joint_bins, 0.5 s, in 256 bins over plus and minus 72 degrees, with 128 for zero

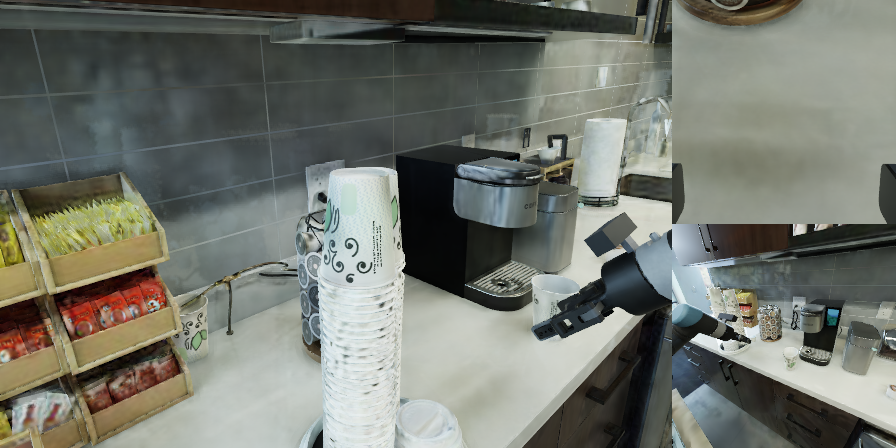R joints -222 -111 140 -151 -56 -43, 466 -56 174, 70 12 -70, 17 -98 1, 85. Camera 166 507 525, 80 -51 -32, -56 -83 -4

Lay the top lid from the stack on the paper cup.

164 134 122 131 114 139 254
